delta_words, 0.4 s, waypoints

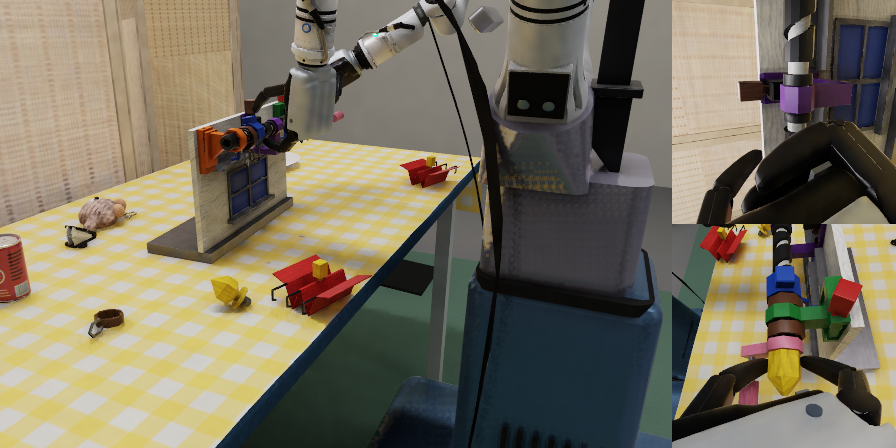R -41 198 1143, -21 70 -68, -92 9 38, 26, tips -7 76 133, -6 125 140, -14 89 85, -32 88 81, -51 93 79. L -119 182 930, -88 34 34, 31 94 -13, 41, tips 14 67 134, 15 129 142, 20 86 84, 37 87 77, 55 94 72. Camera 391, 0 35 93, 100 0 0

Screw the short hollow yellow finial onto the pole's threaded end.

R right 1 away 1 tipaway 0 open 17t500498501i500501500m500500500l500500500 L left 1 up 1 away 1 tipaway 0 open 1t500501500i500499500l500500500
